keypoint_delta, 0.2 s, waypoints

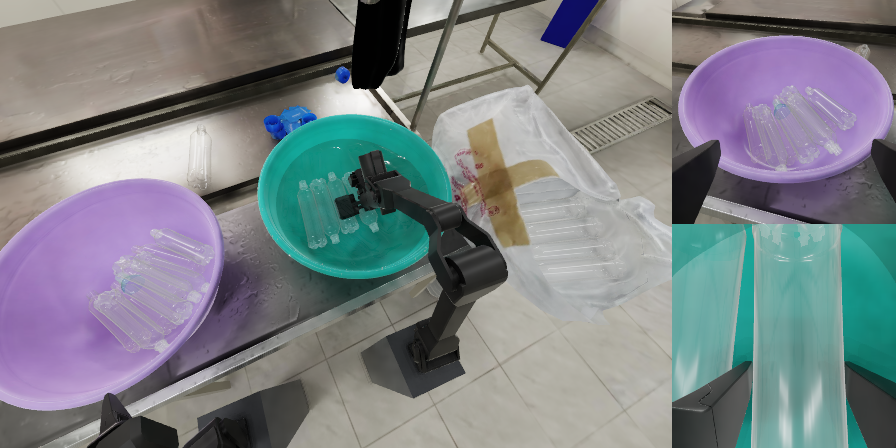R 79 680 443, -16 87 46, 94 -1 35, 51. L -276 342 -62, -57 44 69, 77 1 63, 86. Camera 716, 0 88 48, 100 0 0

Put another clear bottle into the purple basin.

R500502499509499505490499498 L500500500500500500500499500
